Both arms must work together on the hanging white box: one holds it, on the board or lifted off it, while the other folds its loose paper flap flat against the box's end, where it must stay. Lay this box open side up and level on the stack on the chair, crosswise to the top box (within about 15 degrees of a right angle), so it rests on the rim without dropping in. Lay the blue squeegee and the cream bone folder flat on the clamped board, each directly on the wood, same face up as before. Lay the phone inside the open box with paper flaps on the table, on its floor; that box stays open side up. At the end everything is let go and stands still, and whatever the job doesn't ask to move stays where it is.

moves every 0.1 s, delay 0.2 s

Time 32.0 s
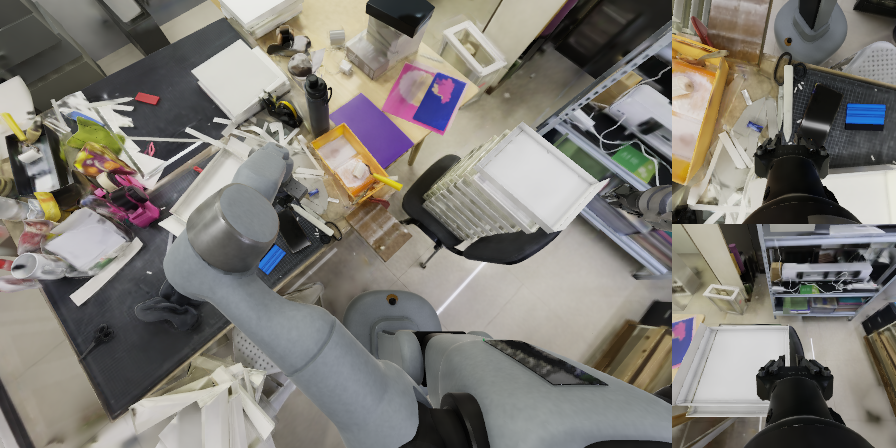C577 R699666301540585535565500424024e717585200 L464712315504600497438500421030e466570254

hold
hold
hold
L500502500
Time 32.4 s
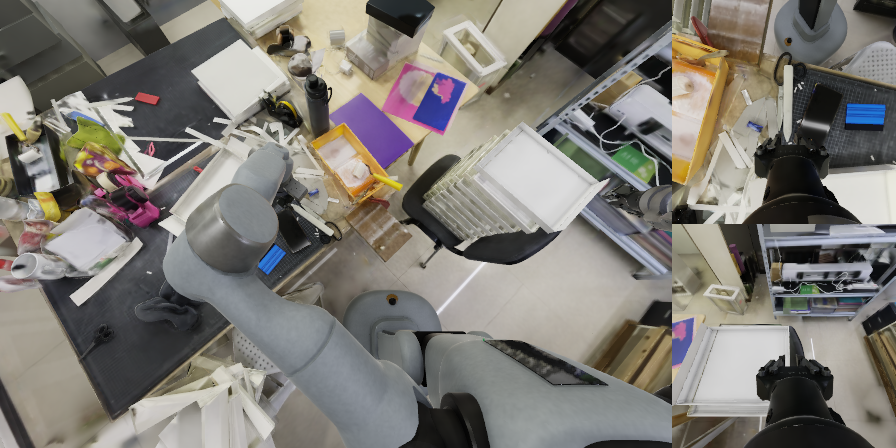C577 R699666301540585535565500424024e717585200 L464712315504600497438500421030e466570254

L501504499
L501508500
L501510501
L500511501
L499510502
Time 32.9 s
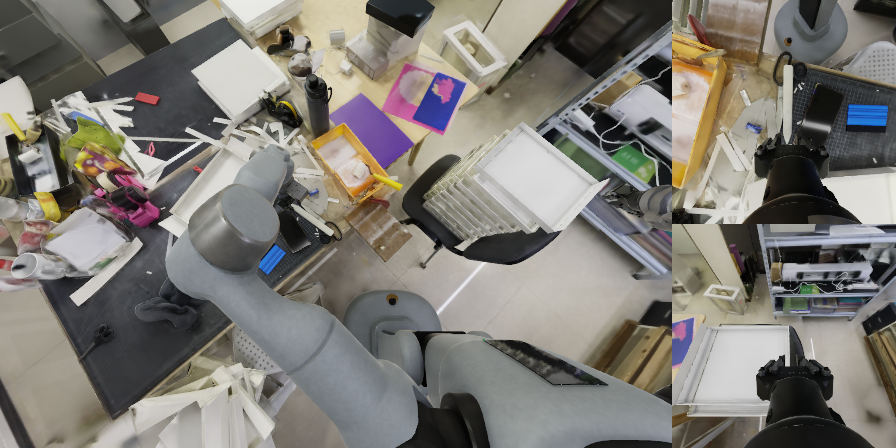C577 R699666301540585535565500424024e717585200 L465715314504600497438500421030e466572255

L499507502e497508500
L499504502e496506499
L500501502500500500469
L499500502500500500469
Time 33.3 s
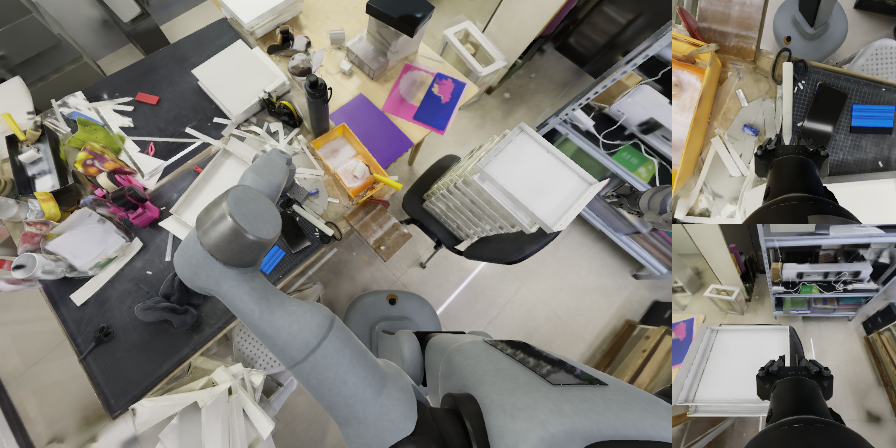C577 R699666301540585535565500424024e717585200 L465718314504600497438500421030e465574256

L500499502500500500478
L500499502500500500478
L500499502500500500478
L500496501
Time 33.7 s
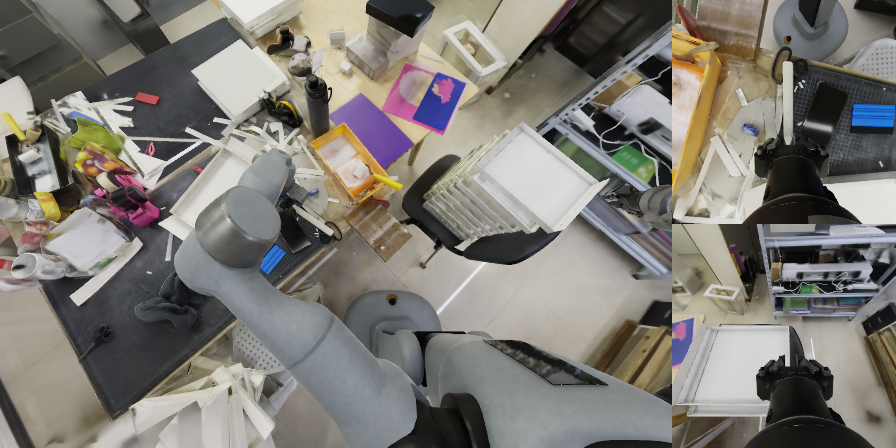C577 R699666301540585535565500424024e717585200 L465718314504600497438500422022e465575255

L500492500
L501479500
L500470499
L500472500e490486485
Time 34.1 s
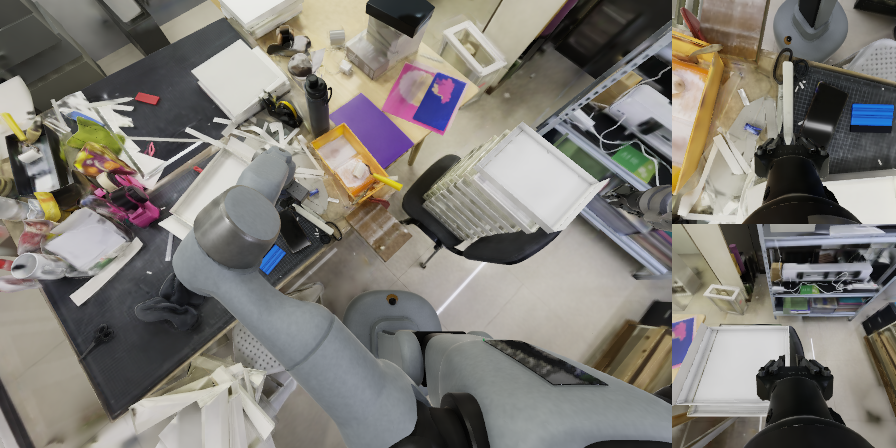C577 R699666301540585535565500424024e717585200 L465714315504600496438500422022e464573254

L500479499e490492486
L501490499
L502496502
hold
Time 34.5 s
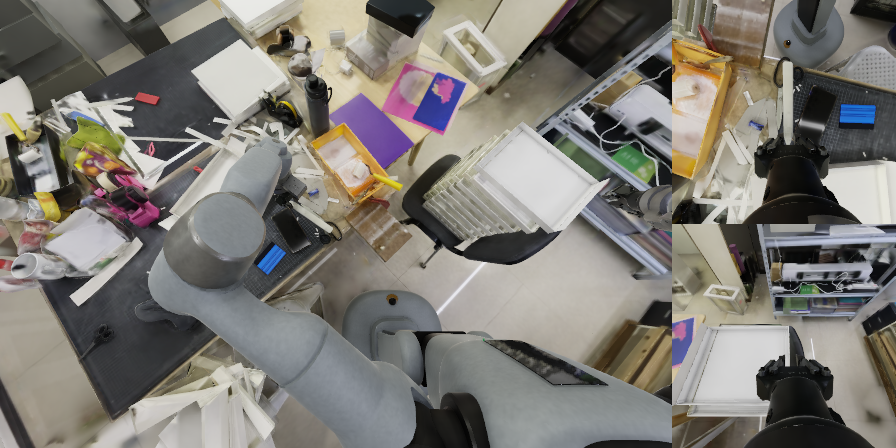C577 R699666301540585535565500424024e717585200 L464706315504600497438500421022e462569250

hold
L507499498
L514499496501501500490
L526499493501503500490
L534499491500504500490
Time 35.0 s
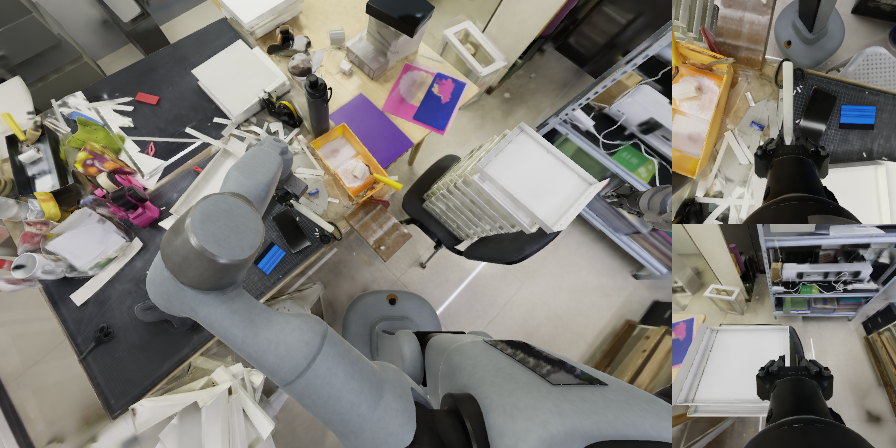C577 R699666301540585535565500424024e717585200 L467705314504600497438500422022e462568250

L532499491500504500490
L532498491501504500490
L534498490501504501490
L538498490500504500490
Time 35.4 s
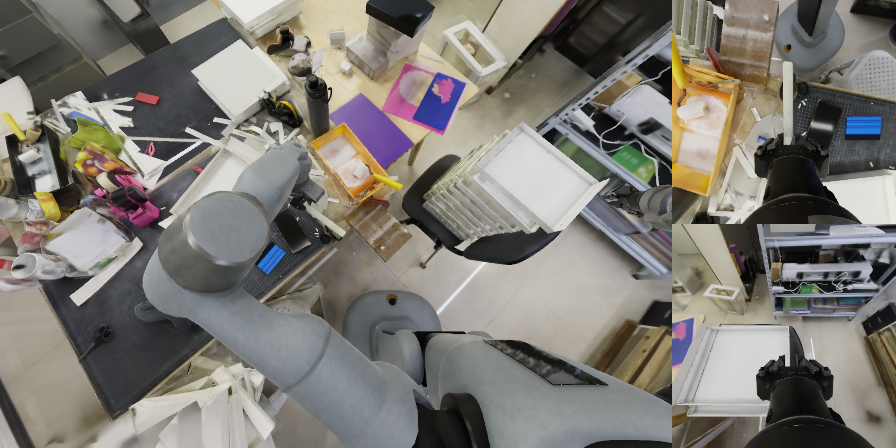C577 R699666301540585535565500424024e717585200 L478705311503600498435500424022e464565250

L538498490500504500490e504498503
L537498490500504500490e503499503
L538499489500505500490
L536500488500504500490
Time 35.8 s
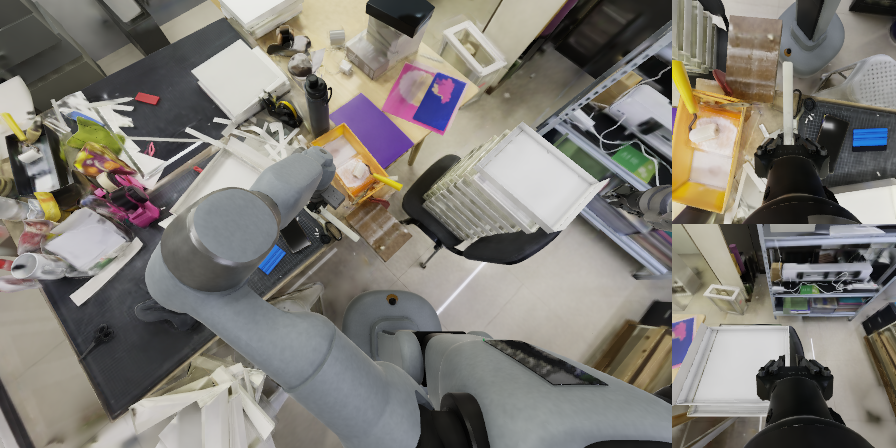C577 R699666301540585535565500424024e717585200 L493704307502600499431501428022e466562251

L537500487500504500490
L536500488500504501490
L535503489500504500490
L531506490500503500490
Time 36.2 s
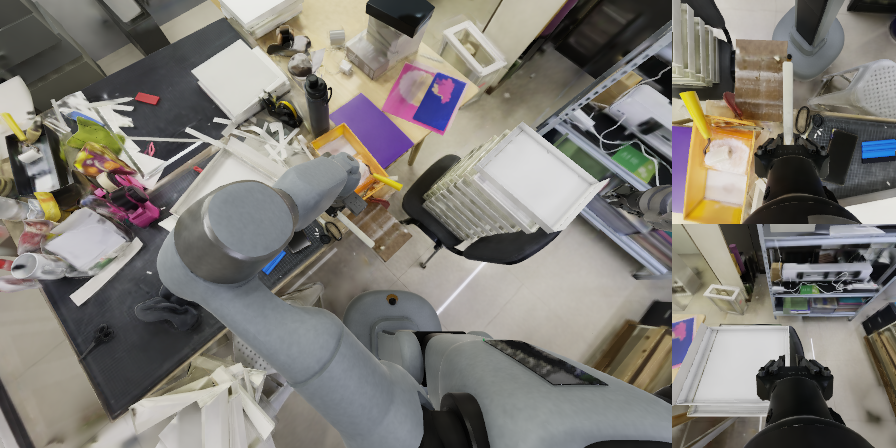C577 R699666301540585535565500424024e717585200 L507704303500600500427500432022e471561254

L525506491500503500490
L519504493
L511507495
L508510497
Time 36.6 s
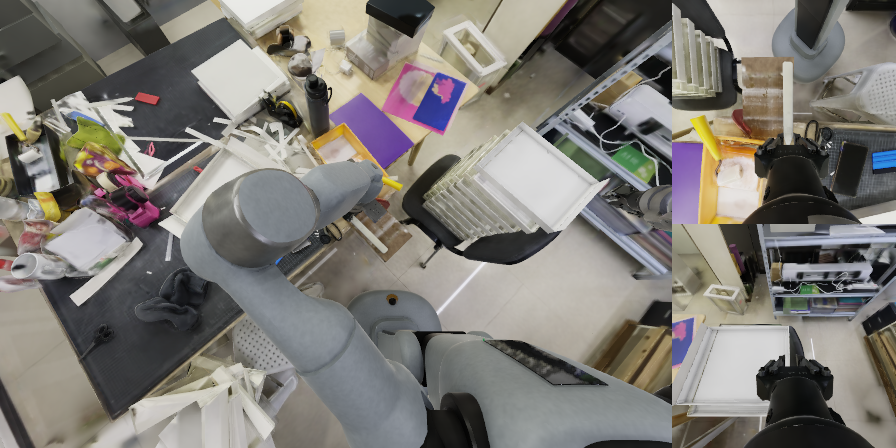C577 R699666301540585535565500424024e717585200 L517706300501600500424501435022e475561258

L507510497
L505508499
L504506500e500507503
L503505500
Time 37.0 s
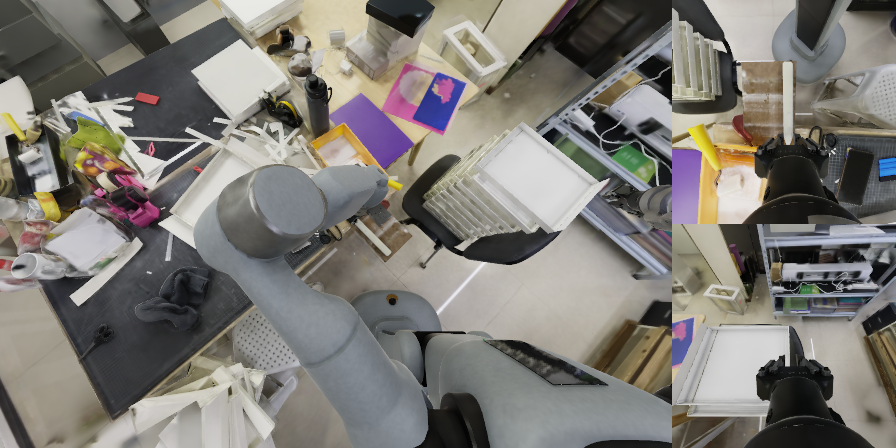C577 R699666301540585535565500424024e717585200 L520709299501600500424501435022e477563260

L502503500
L500504500
L501506501
L500506501
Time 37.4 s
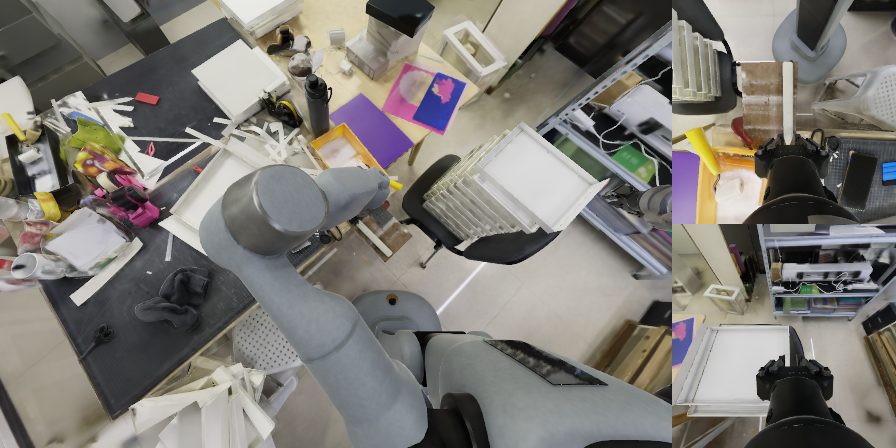C577 R699666301540585535565500424024e717585200 L521711299501600500424501435022e477565261

L500503502
hold
hold
hold
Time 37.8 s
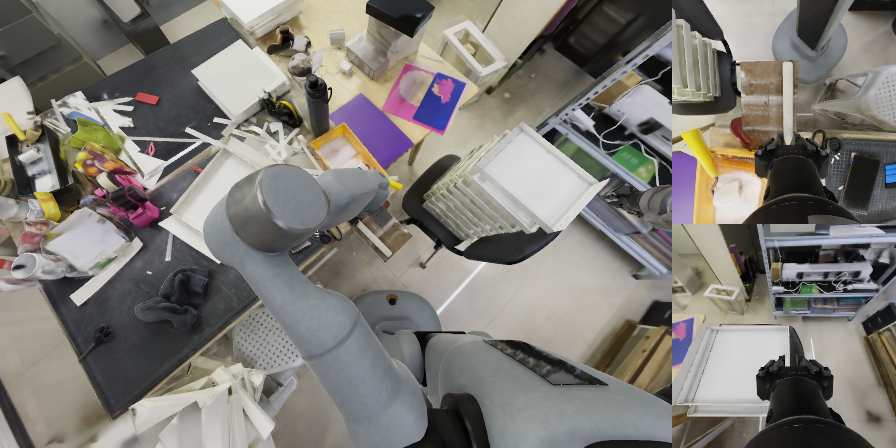C577 R699666301540585535565500424024e717585200 L521712299501600500424501435022e478566261

hold
L500500500500501501514
L500500500500501501514
L500500500500500500512
L499500500500500500505
hold
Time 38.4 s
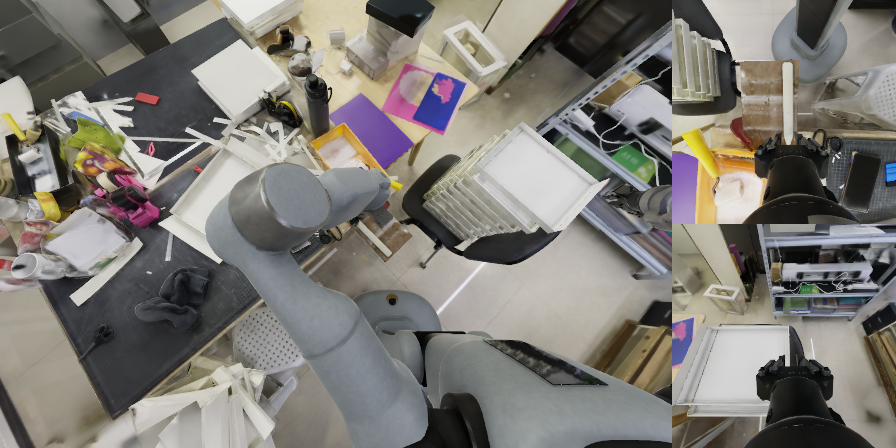C577 R699666301540585535565500424024e717585200 L521712299500600500424500435033e478566262

hold
hold
L500495500
L500490500
L495480499
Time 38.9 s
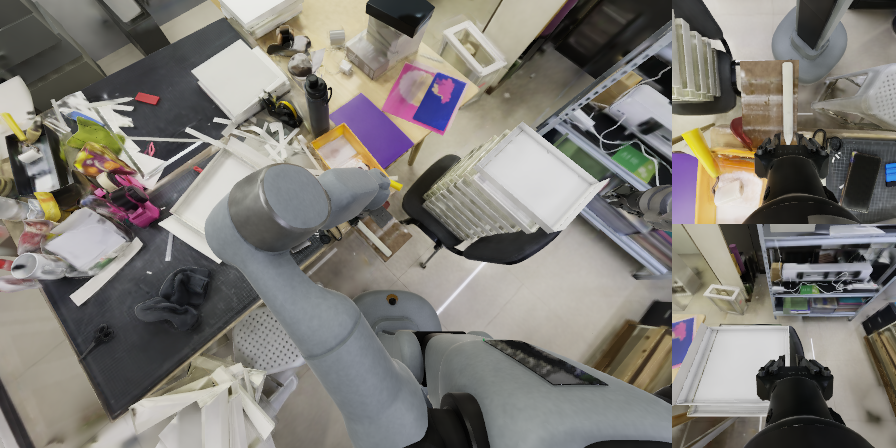C577 R699666301540585535565500424024e717585200 L521712299500600500424500435035e477565261

L489472498501501500500
L477477497502502501512
L469485495502503502512
L469491493501502502508
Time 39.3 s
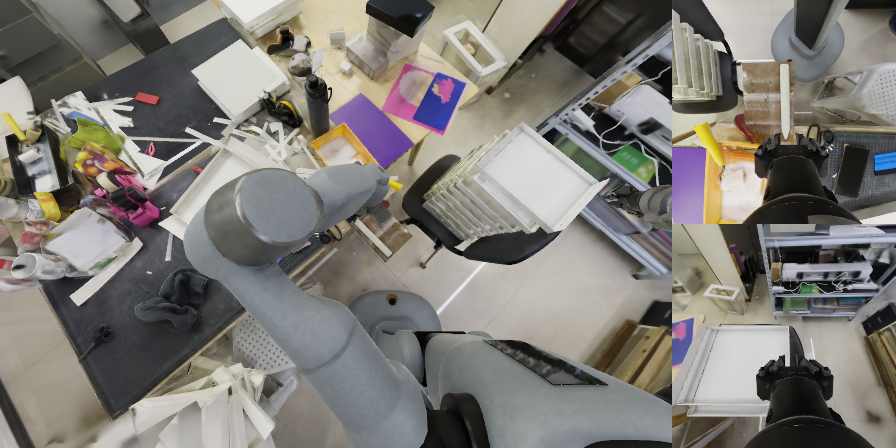C577 R699666301540585535565500424024e717585200 L516703300500600502422501437038e473560256

L469492495502502502513
L466494495503503502511e476499476
L464495494503503502508e475502474
L479497494
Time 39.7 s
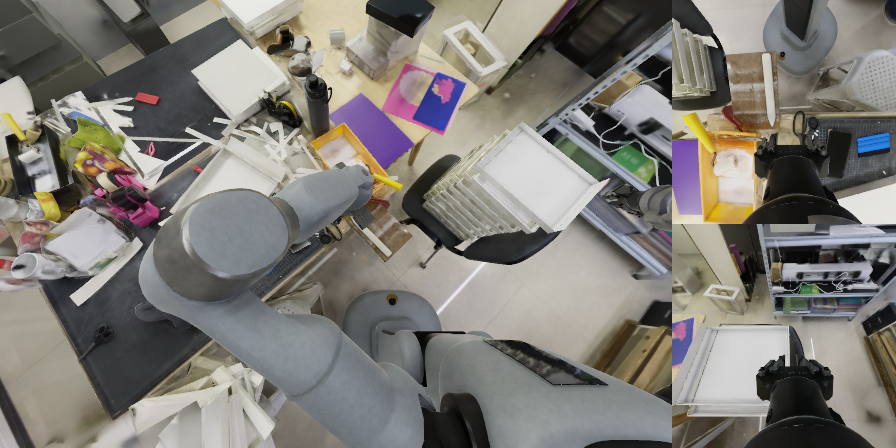C577 R699666301540585535565500424024e717585200 L502700299496600506420501440054e466557248

L479497496501501501511
L470496496502503501511
L463495495503503501508
L478497496
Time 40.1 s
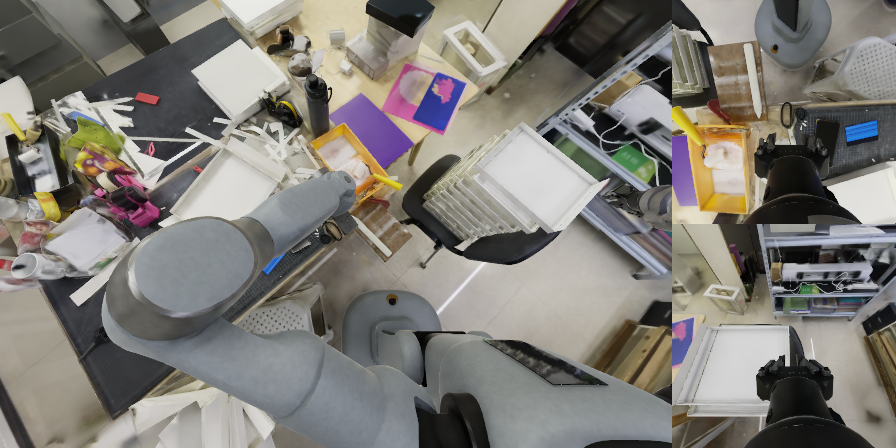C577 R699666301540585535565500424024e717585200 L490698298494599509418501443064e459557240

L479497496501501501511
L471495496502503502511
L464495495503502502508
L478497497e487506479
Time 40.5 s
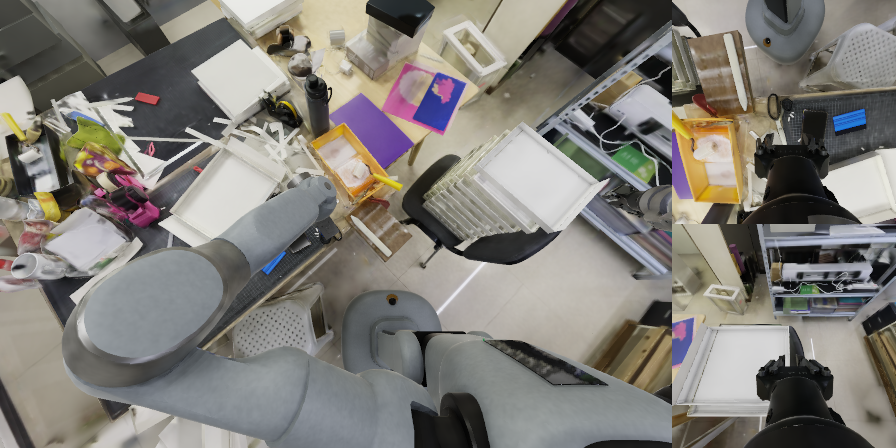C577 R699666301540585535565500424024e717585200 L479697296492599512416500446074e454558231

L481498497501501500510e488507482
L479496499502502501510
L477496499502501501508
L483497498501501501500
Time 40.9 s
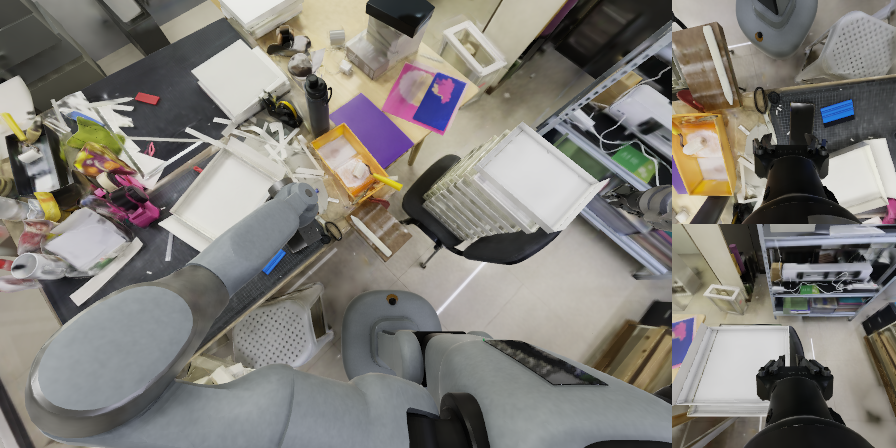C577 R699666301540585535565500424024e717585200 L469695296491598515414500448083e449559223

L486498499
L490499499501501500500
L491499499
L492499499
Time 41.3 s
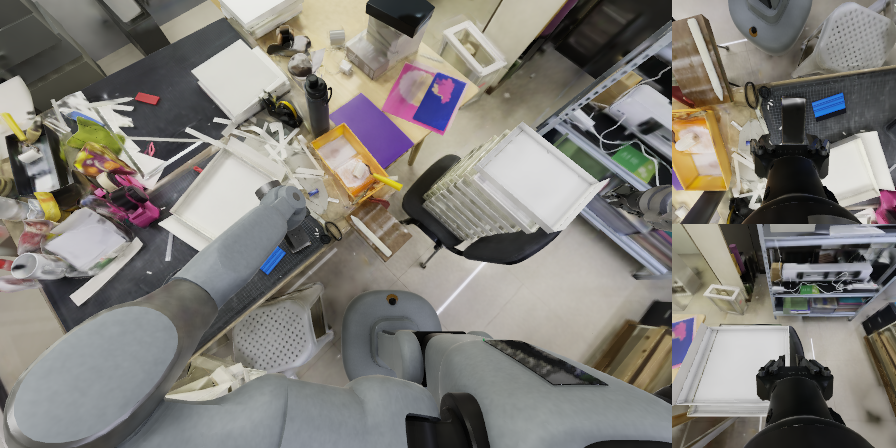C577 R699666301540585535565500424024e717585200 L463695295490598517413500450085e447559219

L493498500501500501500
L493499500
L495499499501501500500
L495500499
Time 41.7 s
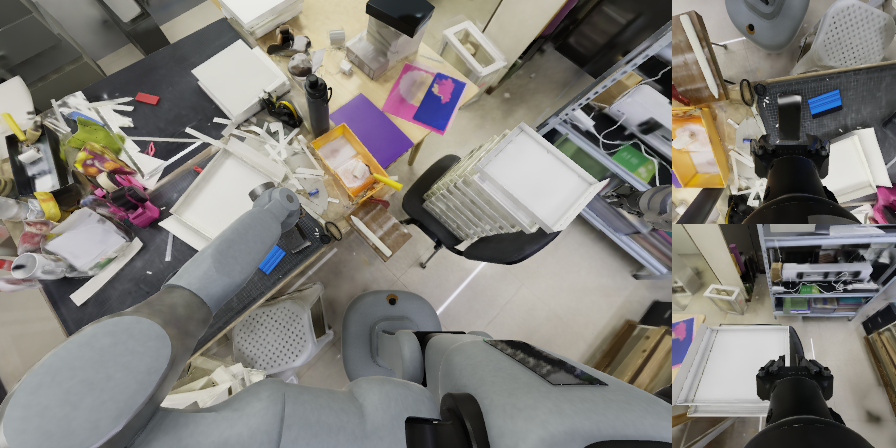C577 R699666301540585535565500424024e717585200 L460694295490598518413500450085e446559217

L497500499
hold
hold
hold
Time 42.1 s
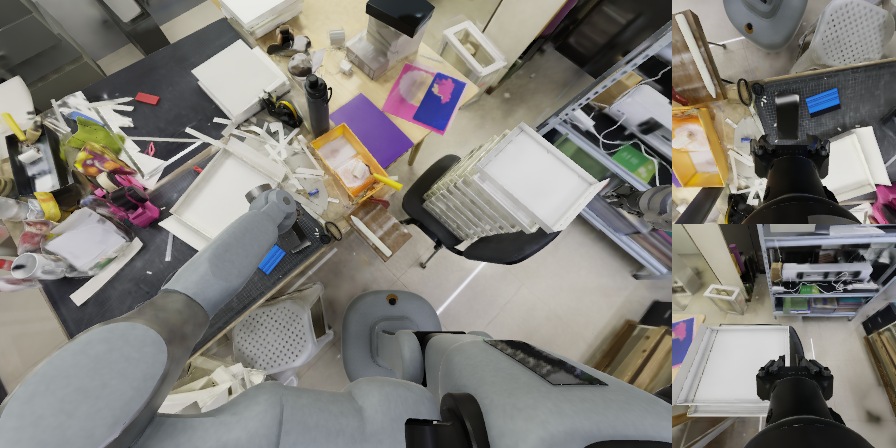C577 R699666301540585535565500424024e717585200 L459694295490598518413500451085e446560216

hold
L500506500500500500505
L500513500500499500505
L500525499500498500506
L500533500
L500529499
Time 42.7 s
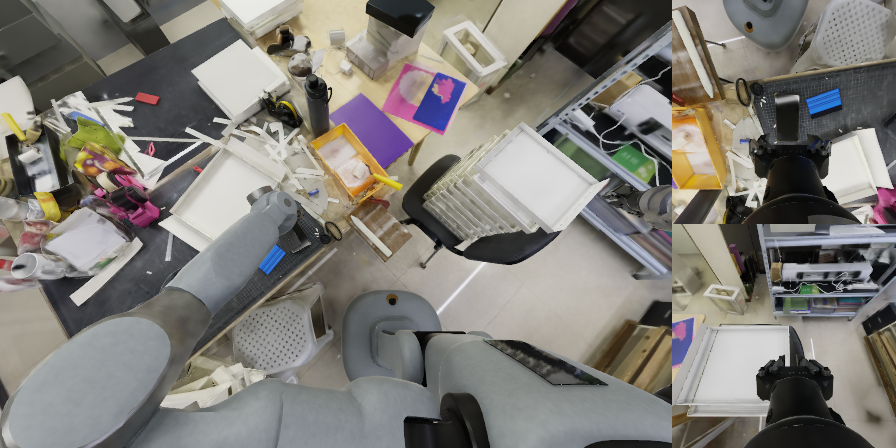C577 R699666301540585535565500424024e717585200 L458699295489598518413500450090e445562218

L500528500
L500532502500499500500
L499525499
L499516500e499512506
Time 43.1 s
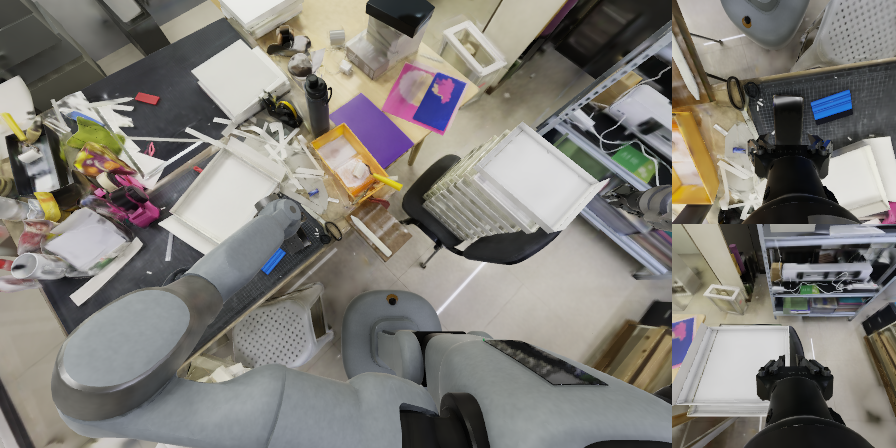C577 R699666301540585535565500424024e717585200 L459712295490598518414500449092e445569224

L500514503e499511506
L500513500
L499507500
L500502502501500500460
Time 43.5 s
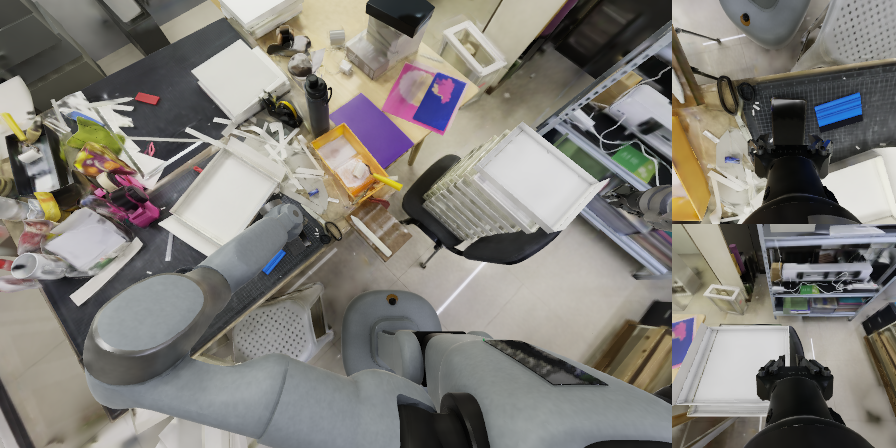C577 R699666301540585535565500424024e717585200 L459718294490598517414500449092e445573227

L500501501500500500460
L501501500500500500460
L500501500500500500460
L500500500500500500460
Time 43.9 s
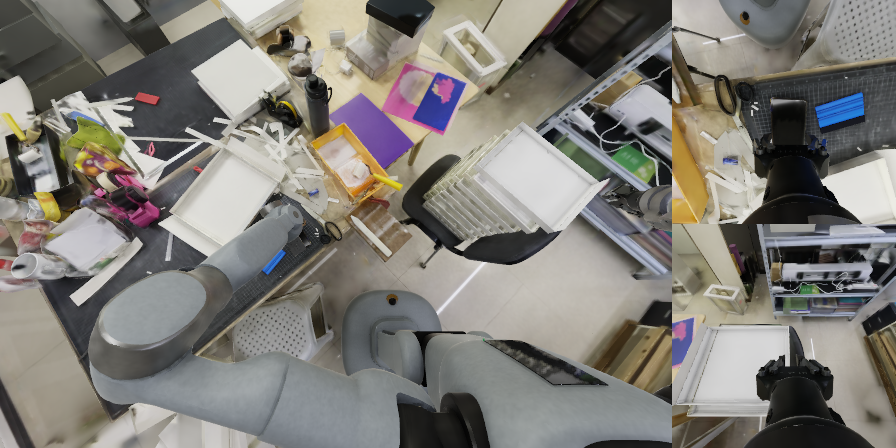C577 R699666301540585535565500424024e717585200 L458719295490598518414500449079e445574228

L501500500500500500460
L499499502
L498497503
L496488507
L495479510
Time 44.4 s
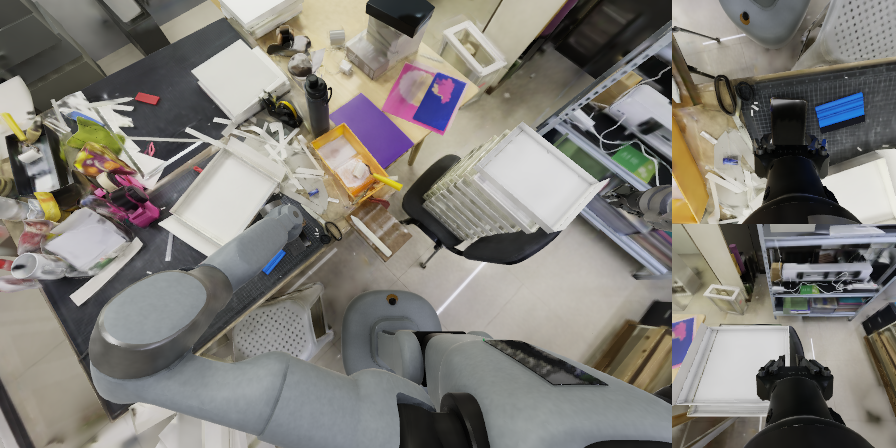C577 R699666301540585535565500424024e717585200 L458719295490598518414500449079e445573227

L494468511
L495463508
L498470506
L500480504
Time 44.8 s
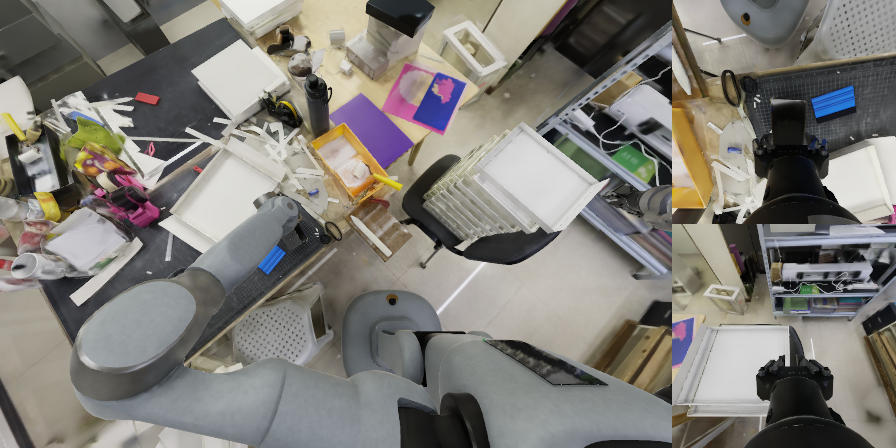C577 R699666301540585535565500424024e717585200 L456708298489598518414500449079e444570224

L500491501
L501496501
hold
hold
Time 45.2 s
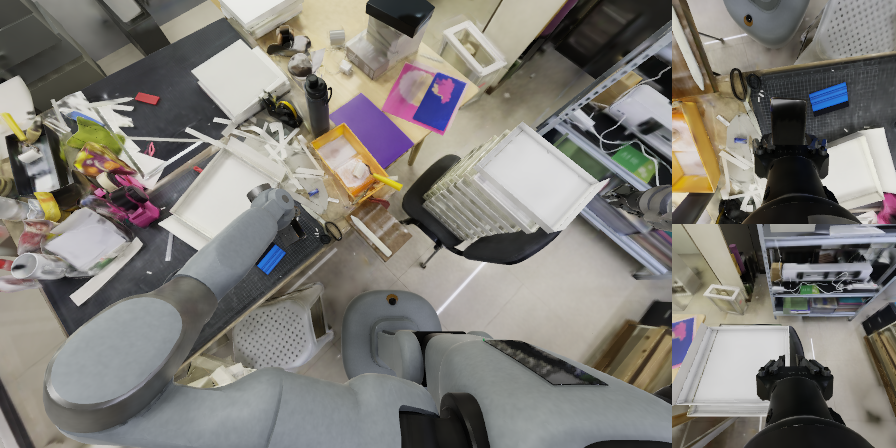C577 R699666301540585535565500424024e717585200 L456703299490598518414500449079e444567221

L494499504500498500490
L487498508500496500490
L475498515500494501490
L469497520501493501490
L468497520501492501490
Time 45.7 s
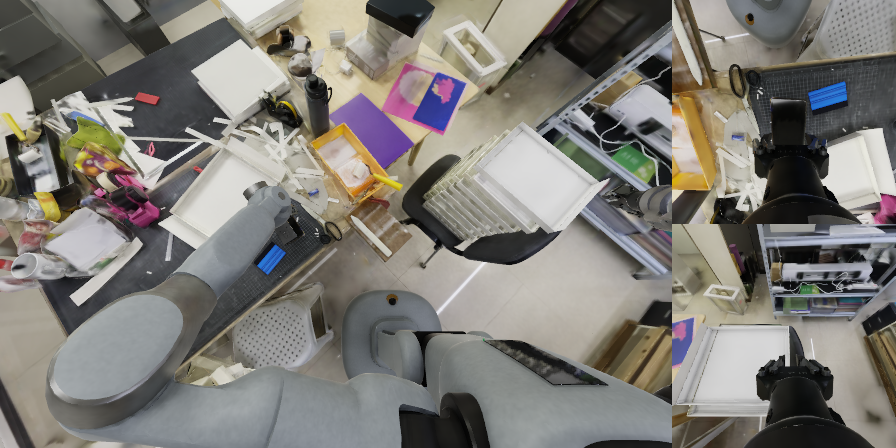C577 R699666301540585535565500424024e717585200 L452703301489598516417500445079e445568222

L468497520501492500490
L466497521500492500490
L463497522500492501490
L476497516501495501490e502506508
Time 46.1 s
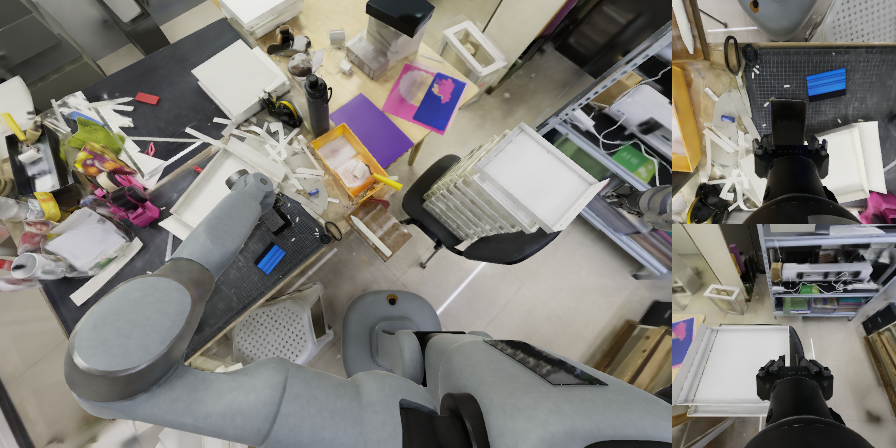C577 R699666301540585535565500424024e717585200 L440703308488598515423500436079e446569227

L476497515501494501490e501507508
L473499516500493500490
L464496521501492501490
L476496516501495501490
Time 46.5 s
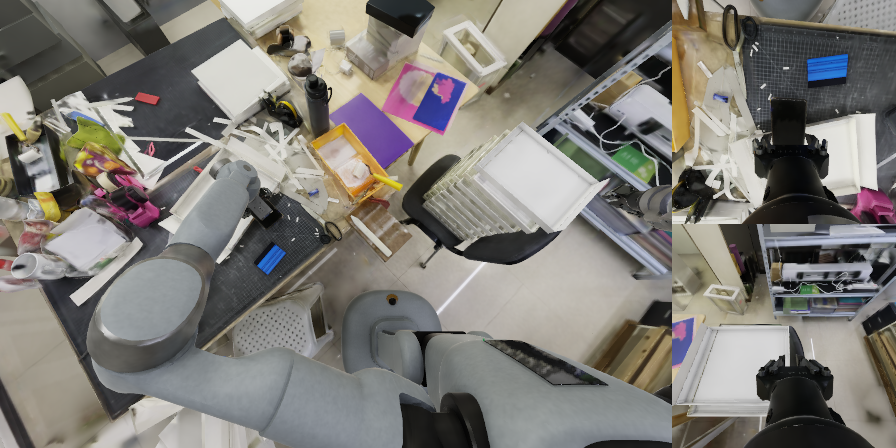C577 R699666301540585535565500424024e717585200 L430703314486598514429500429079e448572232

L475497515501494501490
L473498517501493500490
L464496521501492501490
L475496515501495501490
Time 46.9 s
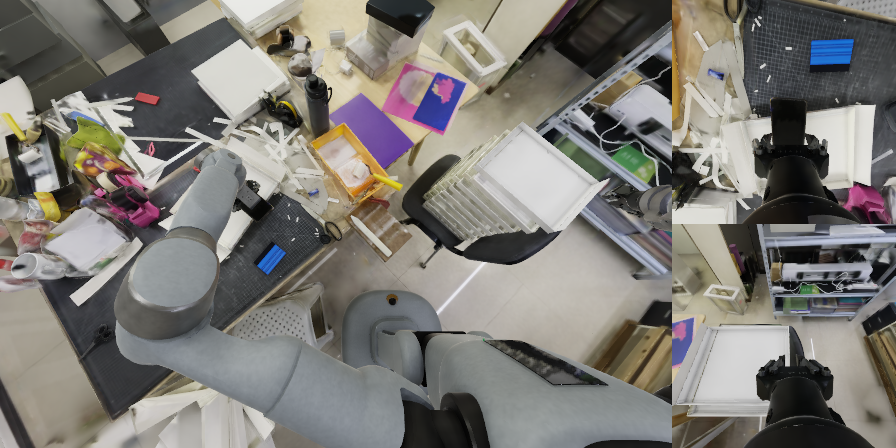C577 R699666301540585535565500424024e717585200 L420703320485598513436500423079e451575239

L477503514501495502490
L478511514500495500490
L477512514500496501490
L482503510501497502490
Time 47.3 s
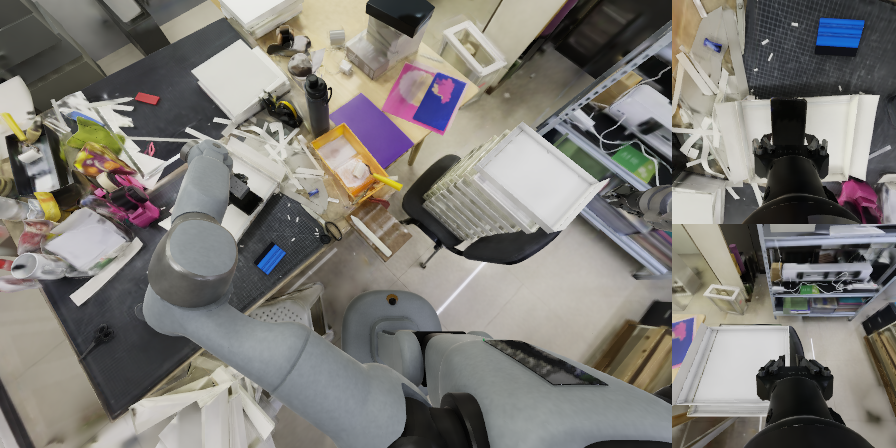C577 R699666301540585535565500424024e717585200 L412705325485598511441500419079e454580245

L491506505
L496511504
L496513503
L496509504
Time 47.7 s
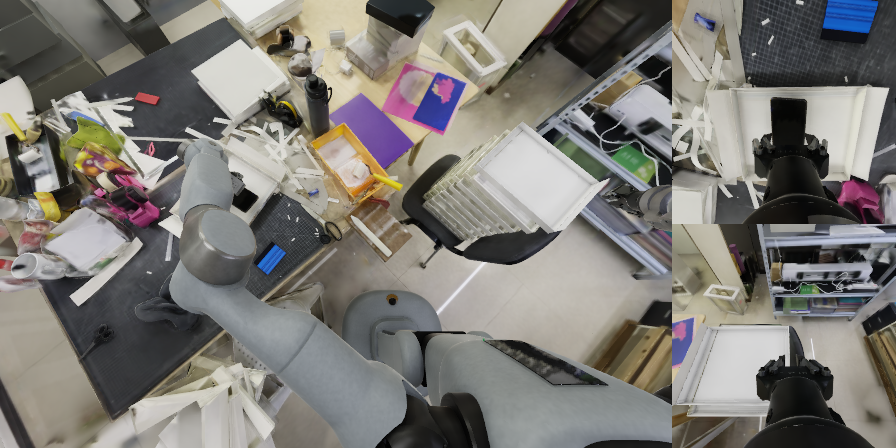C577 R699666301540585535565500424024e717585200 L407709328483598511443500418079e457587250

L497506504
L498505503
L498504503
L498505502
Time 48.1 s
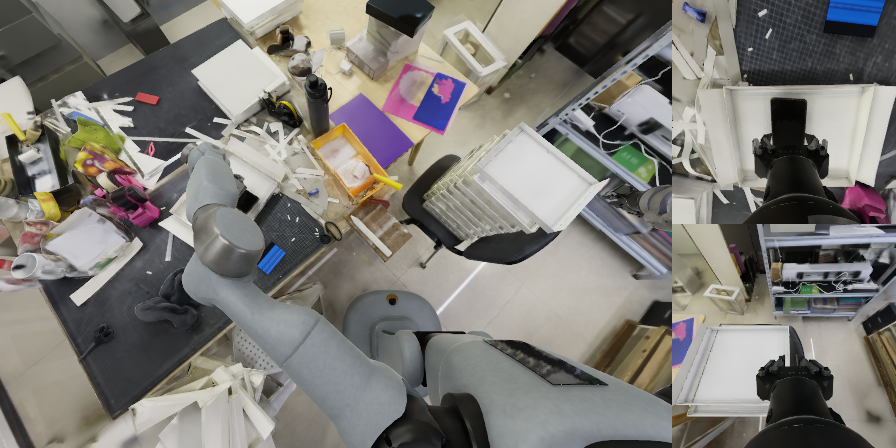C577 R699666301540585535565500424024e717585200 L406713328483598511444500417079e458591252

L499505502
L500505502
L500502502
hold
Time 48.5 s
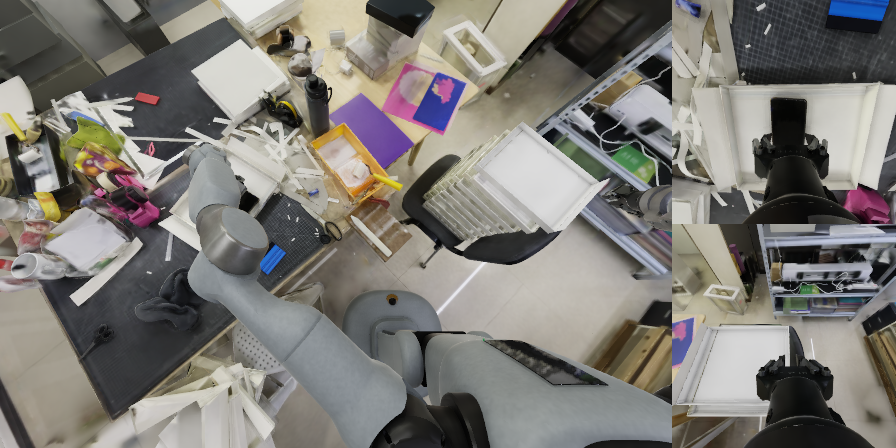C577 R699666301540585535565500424024e717585200 L406715329483598511444500417079e459593253

hold
hold
L500499501500499500514
L500500501500499500514
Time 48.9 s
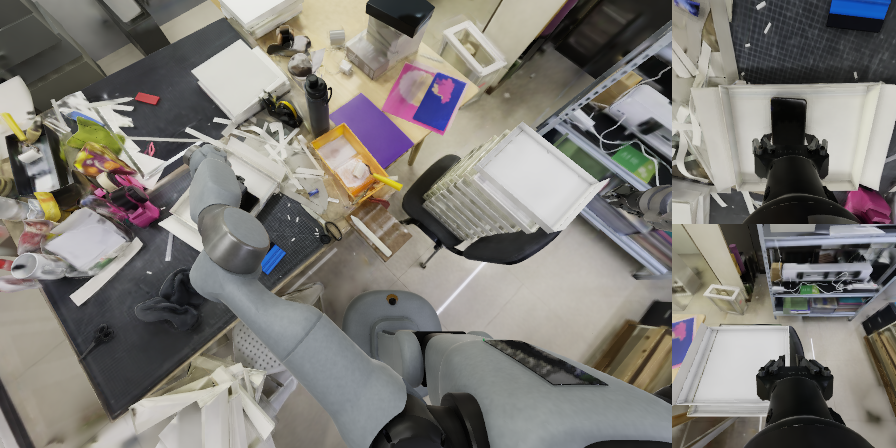C577 R699666301540585535565500424024e717585200 L406715329483598512444500417079e459593253

L500500501500500500512
hold
hold
hold
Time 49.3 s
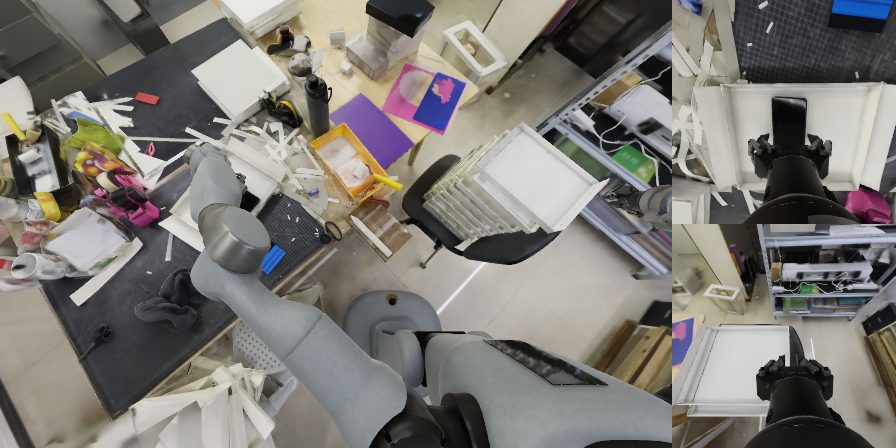C577 R699666301540585535565500424024e717585200 L406715329483598512444500417091e459593253

hold
L500496499
L500491500
L501477499
L501467497500499499500
L505469492501494498500
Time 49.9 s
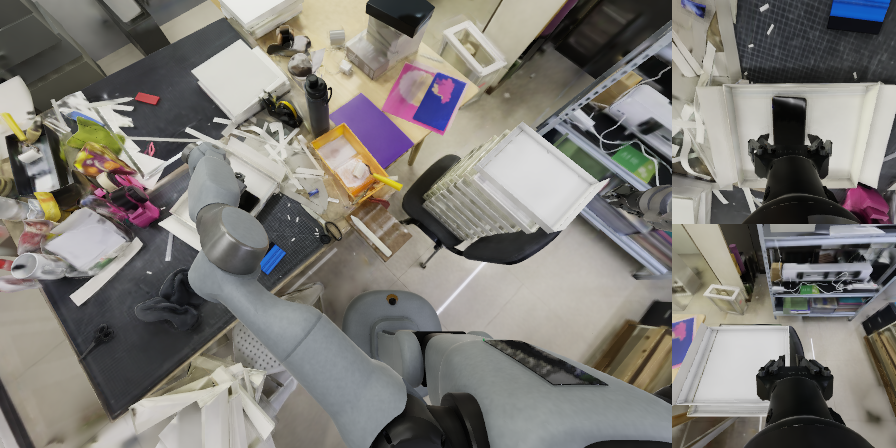C577 R699666301540585535565500424024e717585200 L406711329483598511444499417091e458590251

L510477485501490497500
L515489476500486495500
L518495472501484494500
L518498470501483494500
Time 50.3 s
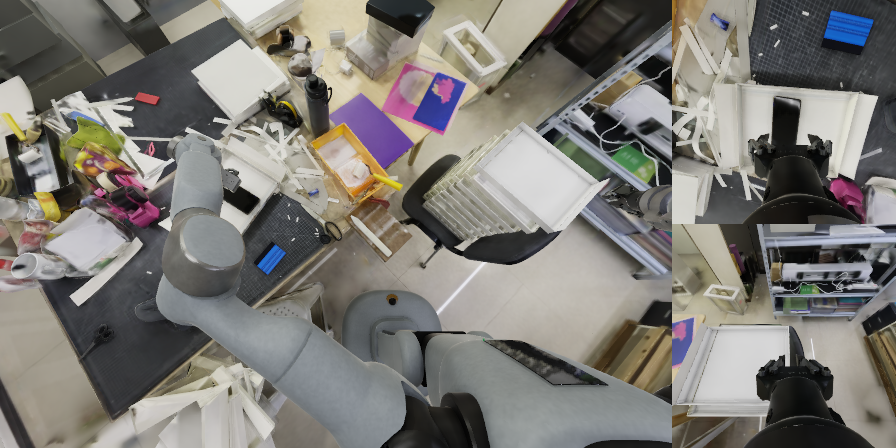C577 R699666301540585535565500424024e717585200 L408700324484598510457503410091e453581244

L520499470500483493500
L520498472500483494500
L518498472501482494500e482503463
L520498472501483494500e481507460
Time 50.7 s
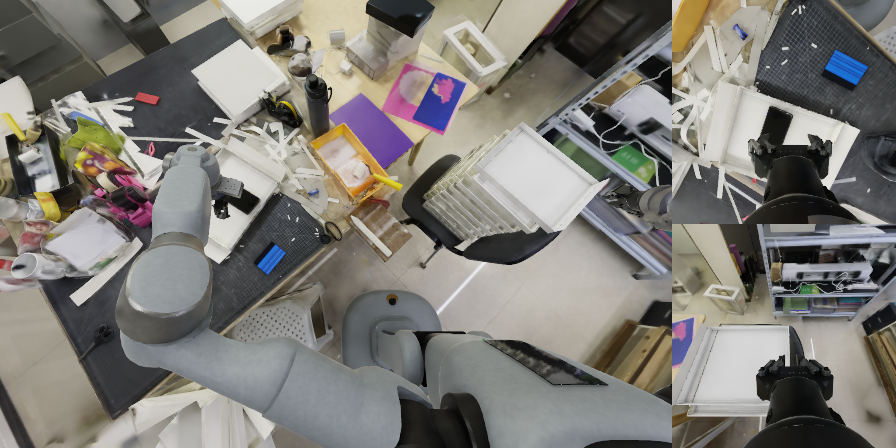C577 R699666301540585535565500424024e717585200 L413699312489599508482506402091e446578231

L520497473501483494500
L521496475502483494500
L520498473502483493500
L520498472501483493496
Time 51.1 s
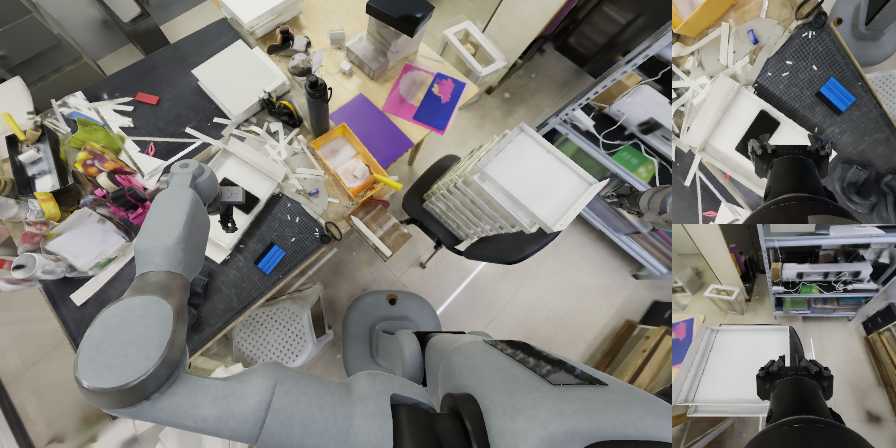C577 R699666301540585535565500424024e717585200 L419697300495600507509508401091e439583215

L520496475501483494500
L521496476502483494500
L524497477503483493500
L525494482504482492500e509545466
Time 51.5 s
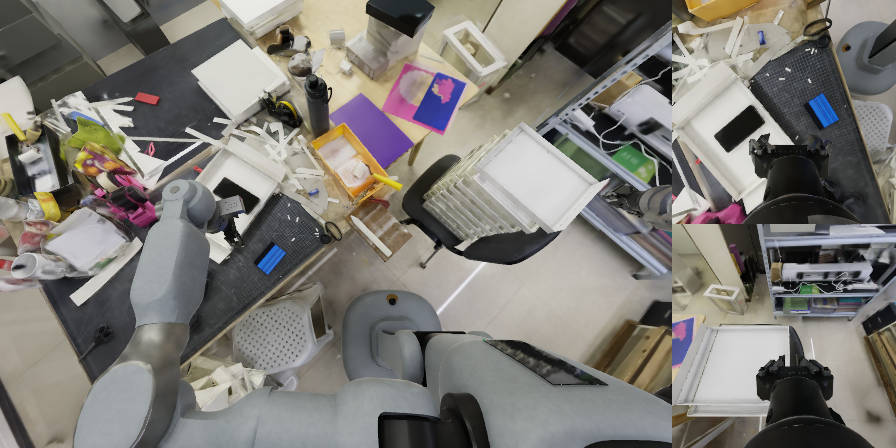C577 R699666301540585535565500424024e717585200 L425697285501600506538505408088e435602195

L518491479503483495500e507518469
L516495475501484495500
L515497477501486495500
L511496485501490497500
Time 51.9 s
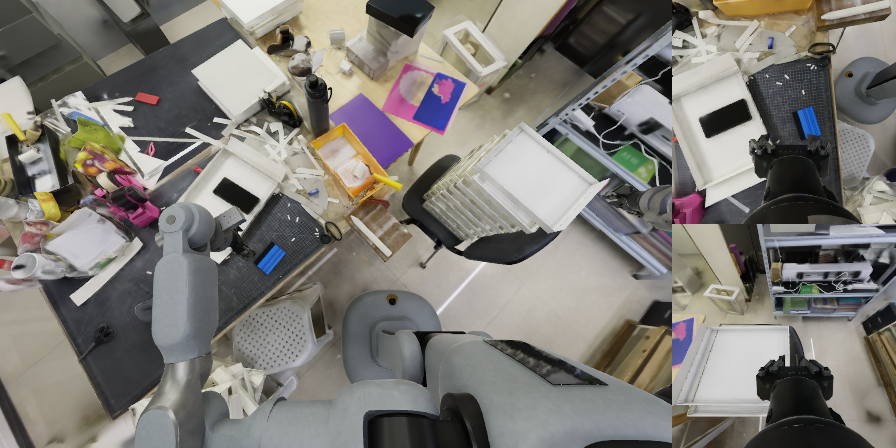C577 R699666301540585535565500424024e717585200 L431695277507599510559504419088e438618182

L509497488501492498500e502496483
L508498489501493498500e501493484
L506499489500494498500
L506498492500495498500
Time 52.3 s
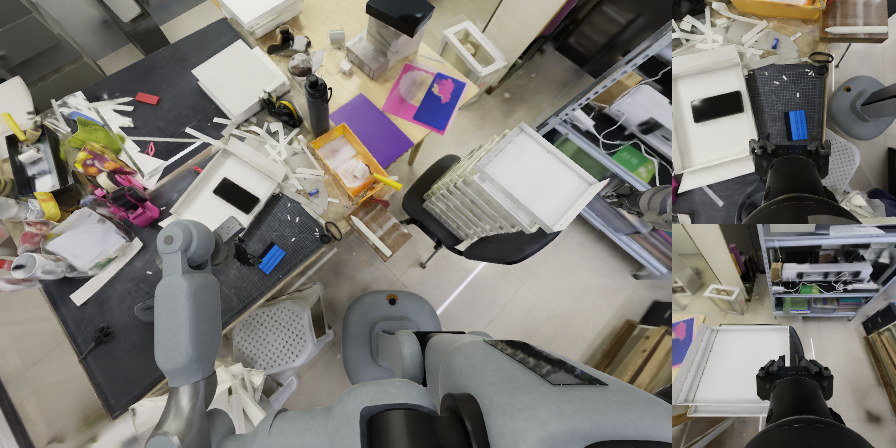C577 R699666301540585535565500424024e717585200 L434694271509599512569502428088e440621174

L505498494501496499500
L504499495501497499500e499487491
L504499495500497499500e497482492
L502499494499497500500
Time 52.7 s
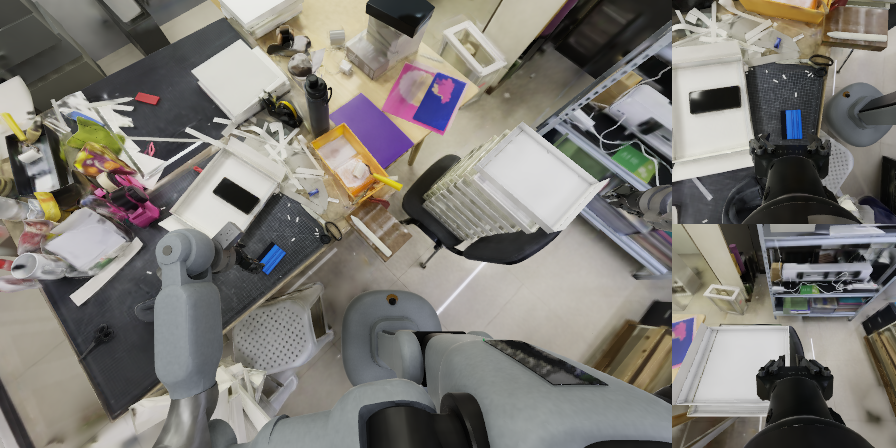C577 R699666301540585535565500424024e717585200 L436694268511598514574501433088e440620170

L504499494500496499500
L503499496
Le498486497
L503499502e496481499
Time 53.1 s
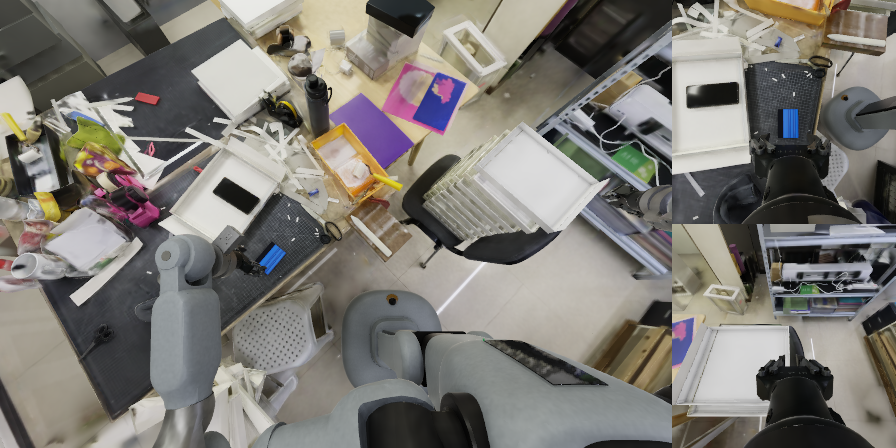C577 R699666301540585535565500424024e717585200 L436694265511598513577500436088e440617168

L502501500e495480499
hold
hold
L503500501
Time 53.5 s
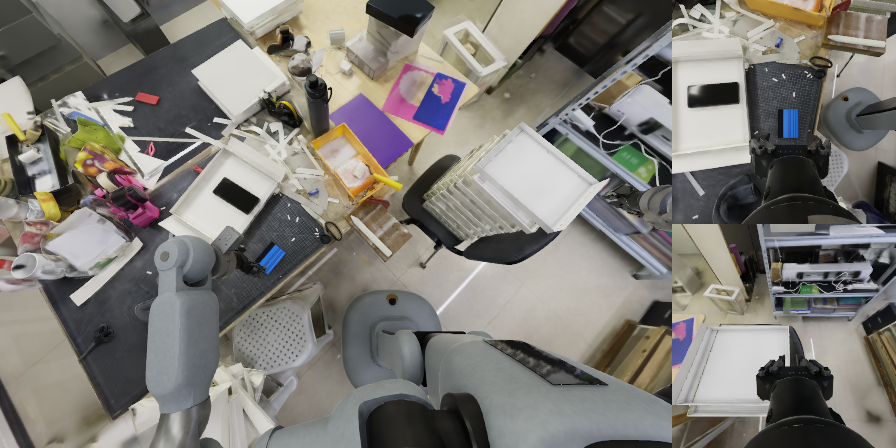C577 R699666301540585535565500424024e717585200 L436694265511598513577500436088e440614168

L502500501
Le500500500
Le501505500
Le502507499
